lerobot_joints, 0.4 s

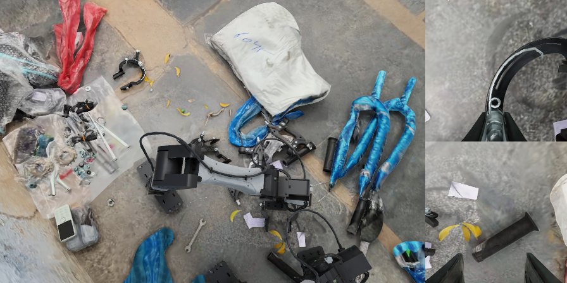R joints -9 73 63 -70 2 11, 231 -253 157, 16 -5 -99, -34 -94 0, 47. L joints -42 104 72 -38 0 1, 299 -60 77, 25 -23 -94, -68 -73 0, 13. Camera 67 -7 1068, 16 22 -96, 81 -59 0
{"right_j1.pos": -9.1, "right_j2.pos": 73.1, "right_j3.pos": 62.8, "right_j4.pos": -70.4, "right_j5.pos": 1.6, "right_j6.pos": 10.8, "right_grip.pos": 48, "left_j1.pos": -42.2, "left_j2.pos": 103.6, "left_j3.pos": 71.8, "left_j4.pos": -38.4, "left_j5.pos": 0.3, "left_j6.pos": 0.9, "left_grip.pos": 13}

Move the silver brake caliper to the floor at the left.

{"right_j1.pos": -9.1, "right_j2.pos": 73.1, "right_j3.pos": 62.8, "right_j4.pos": -70.4, "right_j5.pos": 1.6, "right_j6.pos": 10.8, "right_grip.pos": 49, "left_j1.pos": -42.2, "left_j2.pos": 101.1, "left_j3.pos": 73.2, "left_j4.pos": -39.6, "left_j5.pos": 0.4, "left_j6.pos": 0.9, "left_grip.pos": 0}
